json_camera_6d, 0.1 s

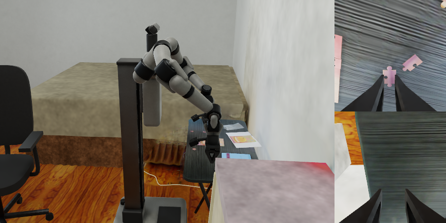R 213 230 1530, 1 94 35, 11 -35 93, 28. L 257 117 2002, 2 94 33, -19 -33 93, 13. Base. Camera 822, 0 -94 -34
{"right": {"position": [0.213, 0.230, 1.530], "rotation": [-0.994, -0.025, 0.104, 0.106, -0.345, 0.933], "gripper": 0.028}, "left": {"position": [0.257, 0.117, 2.002], "rotation": [-0.981, 0.080, -0.175, -0.192, -0.326, 0.926], "gripper": 0.013}, "base": [0.000, 0.000, 0.000]}

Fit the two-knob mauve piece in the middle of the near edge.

{"right": {"position": [0.213, 0.230, 1.530], "rotation": [-0.994, -0.025, 0.103, 0.106, -0.345, 0.933], "gripper": 0.027}, "left": {"position": [0.257, 0.117, 2.004], "rotation": [-0.981, 0.081, -0.176, -0.193, -0.328, 0.925], "gripper": 0.005}, "base": [0.000, 0.000, 0.000]}
